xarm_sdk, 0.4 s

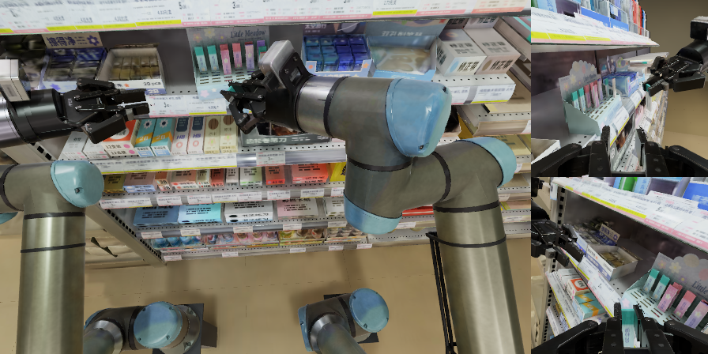R 296 32 1323, 65 67 -35, 76 -58 29, 16. L 298 202 1309, 38 -90 -19, -93 -37 -9, 30. Camera -92 -3 1625, 56 -3 -83, -6 -100 -1
right.set_servo_cartesian([296.4, 32.4, 1323.5, 139.6, -63.0, 89.6])
right.set_gripper_position(153)
left.set_servo_cartesian([298.2, 202.3, 1309.0, -154.2, -77.6, -93.6])
left.set_gripper_position(296)

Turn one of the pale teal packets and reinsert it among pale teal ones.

right.set_servo_cartesian([304.7, 63.5, 1327.7, 153.3, -72.0, 52.8])
right.set_gripper_position(1)
left.set_servo_cartesian([296.5, 247.2, 1318.8, -180.6, -74.9, -59.6])
left.set_gripper_position(292)
